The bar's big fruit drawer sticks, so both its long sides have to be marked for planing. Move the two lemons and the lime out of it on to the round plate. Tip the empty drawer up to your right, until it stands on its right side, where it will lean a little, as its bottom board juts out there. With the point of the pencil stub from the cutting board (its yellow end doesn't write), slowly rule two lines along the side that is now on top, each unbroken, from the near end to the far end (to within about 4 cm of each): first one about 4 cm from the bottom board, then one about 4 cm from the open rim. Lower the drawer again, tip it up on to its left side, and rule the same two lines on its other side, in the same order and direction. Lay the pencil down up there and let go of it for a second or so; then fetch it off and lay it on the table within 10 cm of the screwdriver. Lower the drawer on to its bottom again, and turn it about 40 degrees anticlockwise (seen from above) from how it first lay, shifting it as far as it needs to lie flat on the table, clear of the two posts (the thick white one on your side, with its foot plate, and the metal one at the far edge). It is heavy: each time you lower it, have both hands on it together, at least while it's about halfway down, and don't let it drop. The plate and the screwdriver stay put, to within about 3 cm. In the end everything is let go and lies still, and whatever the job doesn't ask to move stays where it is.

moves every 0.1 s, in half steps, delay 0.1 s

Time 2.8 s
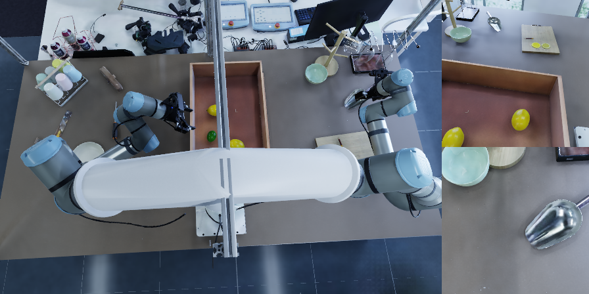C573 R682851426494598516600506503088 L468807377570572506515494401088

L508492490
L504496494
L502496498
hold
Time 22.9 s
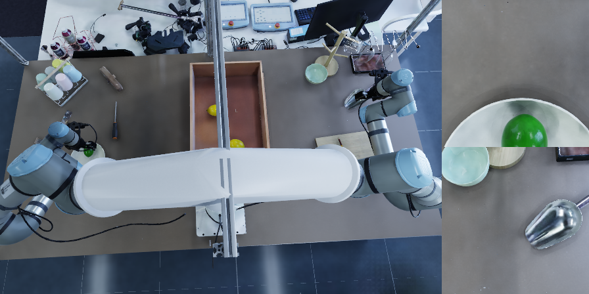C573 R682851426494598516600506503088 L307897371500600500600500504087

L498462498
L496462498
L496460498
L496462498
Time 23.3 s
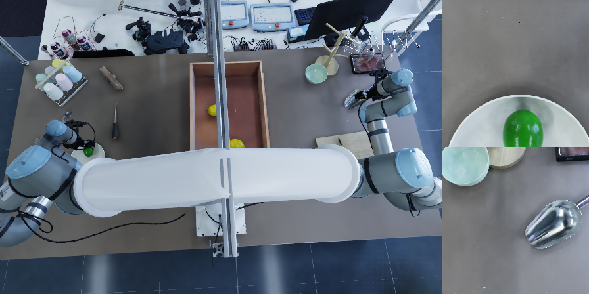C573 R682851426494598516600506503088 L307892371500600500600500504088

L496470498
L498480498
L498488498
L498494498
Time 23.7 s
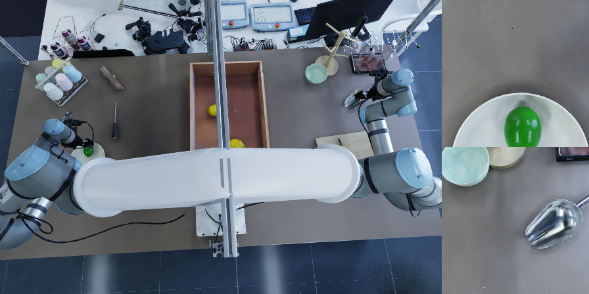C573 R682851426494598516600506503088 L307888371500600500600500504088

L498496498
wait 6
L508502510500502500500
L530504534500510500500
L566508570500524502500
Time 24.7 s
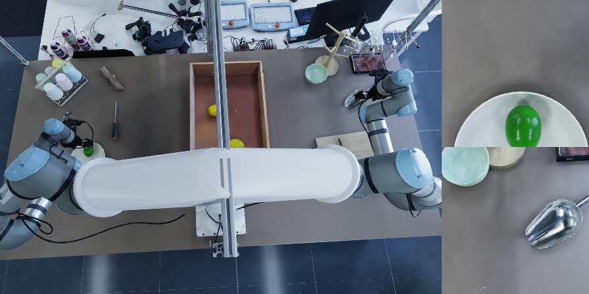C573 R682851426494598516600506503088 L307887371500600500600500504088

L611510615500540502500
L663508653500556502500
L717502683500570502500
L683500649500558502500
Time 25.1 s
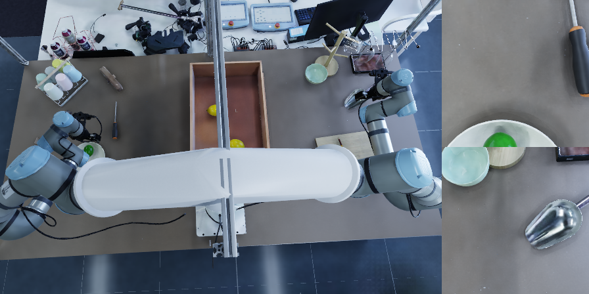C573 R682851426494598516600506503088 L318888382500600500599500490088

L725490657498568502500
L669490611498550502500
L721478625498562502500
L775462631498574500500
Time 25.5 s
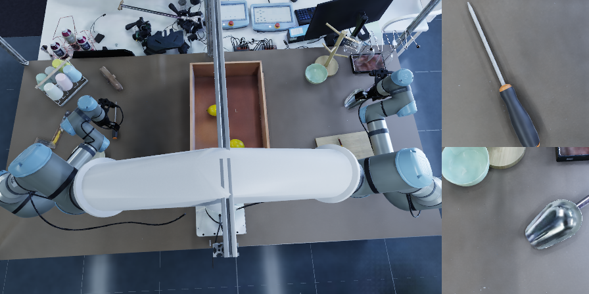C573 R682851426494598516600506503088 L342887401499600500593501464088

L733466605500562500500
L781446606500574500500
L712456571500554500500
L758436567500566500500
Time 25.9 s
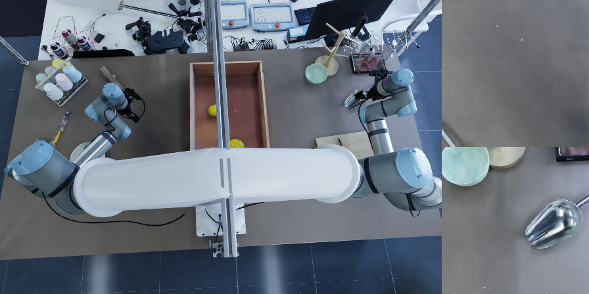C573 R682851426494598516600506503088 L376882416498600500578501437088

L696450547498550500500
L744428543498562500500
L776406534498570500500
L728420523500558500500
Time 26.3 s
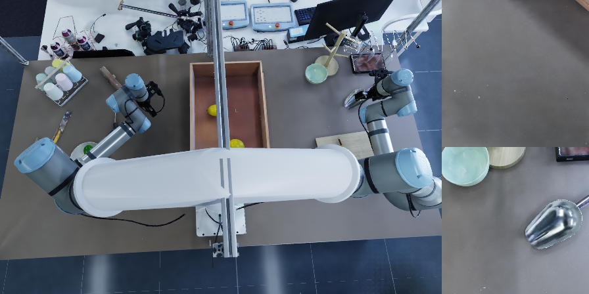C573 R682851426494598516600506503088 L399876422498600500563501423088

L746404509500562500500
L740396497500562500500
L688416493500548500500
L680414485500546498500
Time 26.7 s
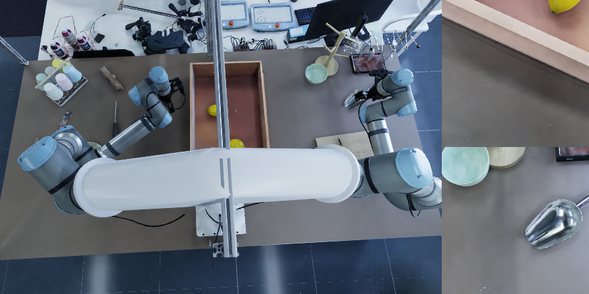C573 R682851426494598516600506503088 L428865424498600500541501409088

L654422483500540498500
L624434483498532498500
L588454486500524500500
L556472490500514500500
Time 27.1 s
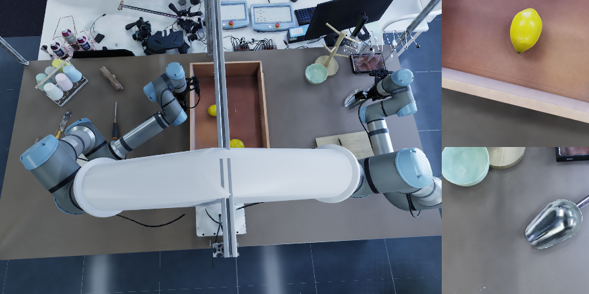C573 R682851426494598516600506503088 L448855422499600500524500403088

L532484494500508500500
L518492496
L510496498
L506498498
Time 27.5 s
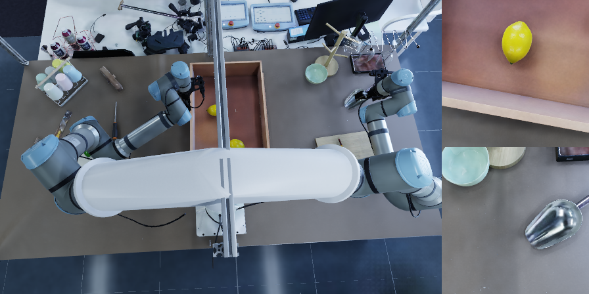C573 R682851426494598516600506503088 L451853421499600500521500402088

L504500500
hold
hold
hold
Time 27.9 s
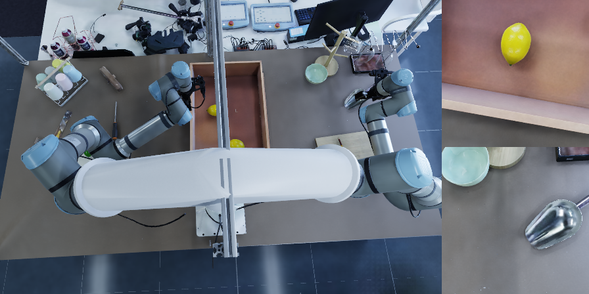C573 R682851426494598516600506503088 L452853421499600500520500402088

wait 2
L512514506500504500500
L542550522500510500500
L582598540500522500500
L620646553500532500500
L644678553500540498500
L644684545500540498500
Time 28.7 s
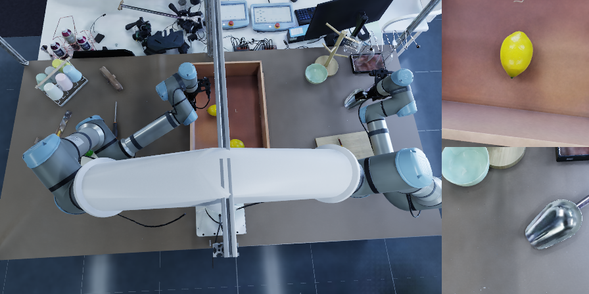C573 R682851426494598516600506503088 L460863426499600500513500401088

L620656531500534498500
L582608516500524498500
L550566508500514500500
L526534502500508500500
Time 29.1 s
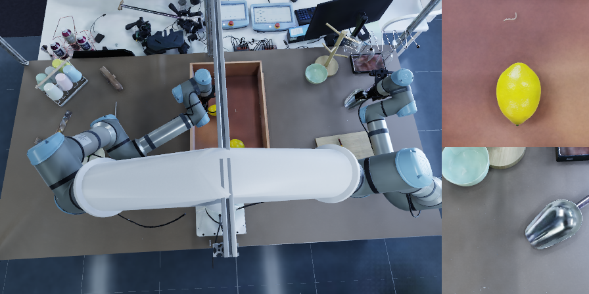C573 R682851426494598516600506503088 L475882430500600500499500400088

L512516500
L506506500
hold
hold
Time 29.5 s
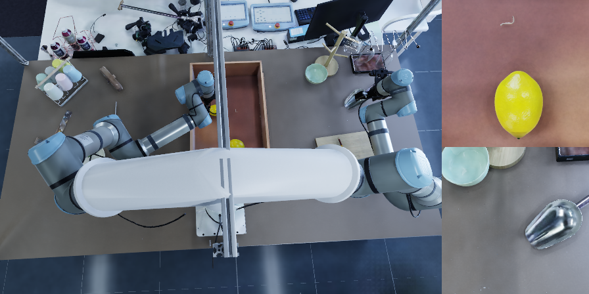C573 R682851426494598516600506503088 L477885430500600500496500400088

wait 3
L508506500
L518514502
L528520502
L536524502
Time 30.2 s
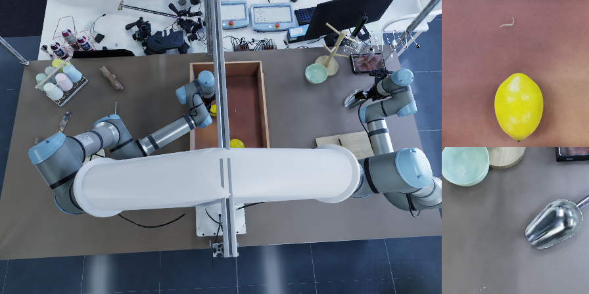C573 R682851426494598516600506503088 L479886430500600500496500400088

L532522502
L530526502
L528530502
L526534502
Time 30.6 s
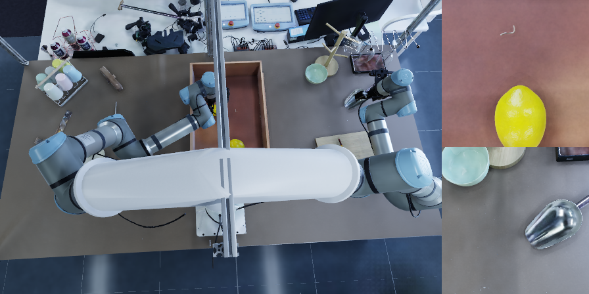C573 R682851426494598516600506503088 L483889431500600500496500400088

L524536502
L524536502
L522534500
L518528500
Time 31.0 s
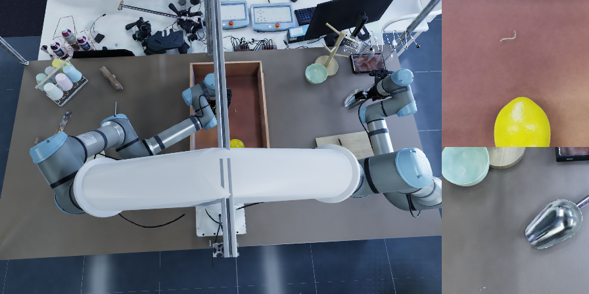C573 R682851426494598516600506503088 L485892431500600500496500400088

L512526500
L506526500
L504524500
L502524500
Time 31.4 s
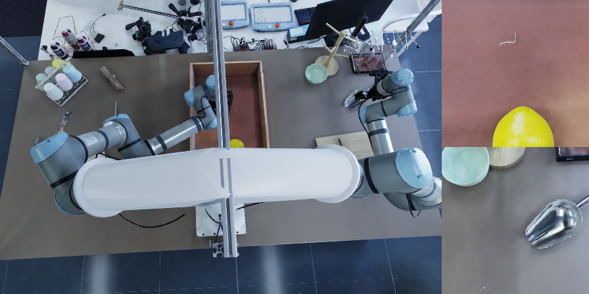C573 R682851426494598516600506503088 L487896431500600500496500400088

L500522500
L500522500
L500520500
L500518500
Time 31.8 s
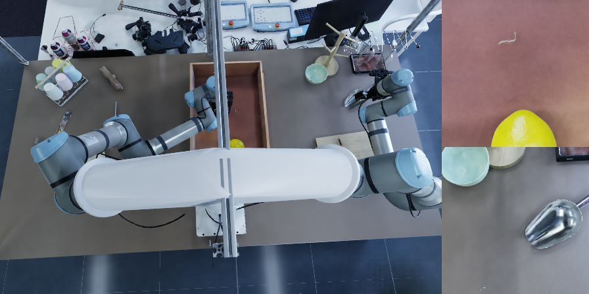C573 R682851426494598516600506503088 L487898431500600500496500400088

L500514500
L500508500500498500460
L500504500500498500460
L500502500500498500460
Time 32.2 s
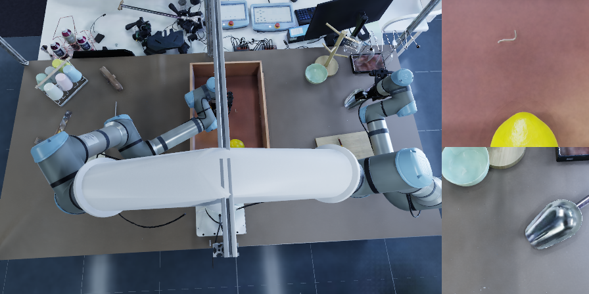C573 R682851426494598516600506503088 L487900431500600500496500400088

hold
L500502500500500500460
L500502500500500500460
L498502500500500500460
